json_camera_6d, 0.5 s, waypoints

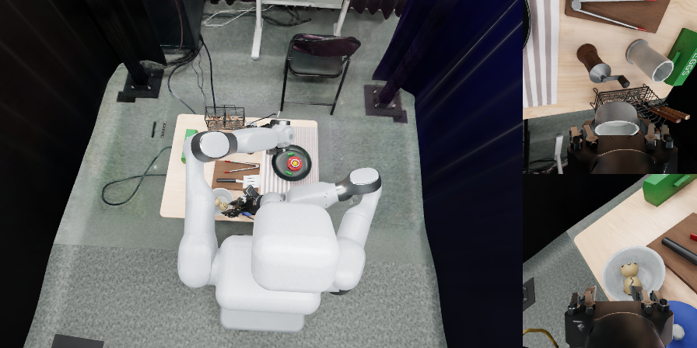R -165 161 1264, -70 15 69, 49 -61 63, 55. L -51 -223 1320, -45 -24 86, -89 5 -45, 68. Camera 1351, 1 -35 -94
{"right": {"position": [-0.165, 0.161, 1.264], "rotation": [-0.517, -0.780, -0.353, 0.488, -0.607, 0.627], "gripper": 0.055}, "left": {"position": [-0.051, -0.223, 1.320], "rotation": [-0.061, 0.969, 0.237, -0.890, 0.055, -0.453], "gripper": 0.068}}

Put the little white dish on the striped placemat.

{"right": {"position": [-0.165, 0.161, 1.264], "rotation": [-0.516, -0.780, -0.354, 0.487, -0.607, 0.627], "gripper": 0.056}, "left": {"position": [0.049, -0.251, 1.454], "rotation": [-0.025, 0.911, 0.413, -0.998, -0.002, -0.056], "gripper": 0.057}}
